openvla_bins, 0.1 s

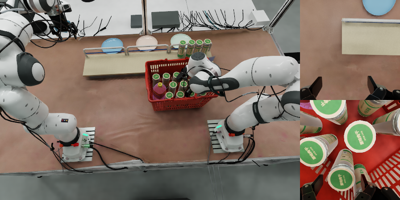R 284 -47 1138, 11 50 86, 62 -71 33, 77. L -518 -390 1055, 3 52 85, 100 -8 2, 89. Camera 1165, -2 -44 -90

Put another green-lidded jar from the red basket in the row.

128 129 130 128 128 128 219 128 128 128 128 128 128 255
